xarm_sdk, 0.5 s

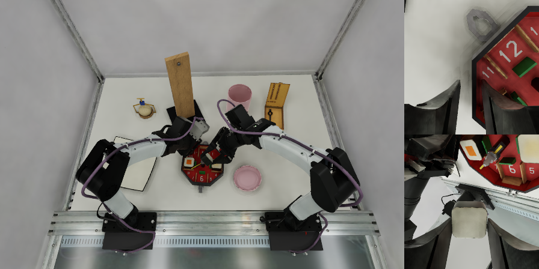R 204 -1 166, 3 66 -75, -51 -63 -58, 42. L 292 84 48, 38 -40 -83, -76 -65 -3, 27. Camera -160 2 970, 49 3 -87, 0 -100 -3
right.set_servo_cartesian([204.2, -0.5, 166.0, -142.0, 18.8, -24.8])
right.set_gripper_position(412)
left.set_servo_cartesian([292.0, 84.2, 47.7, -177.8, -33.4, -50.7])
left.set_gripper_position(263)

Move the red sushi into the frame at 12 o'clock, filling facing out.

right.set_servo_cartesian([241.0, -31.5, 210.4, -110.0, 44.2, -7.1])
right.set_gripper_position(0)
left.set_servo_cartesian([300.1, 75.1, 75.4, -178.6, -36.8, -50.7])
left.set_gripper_position(269)
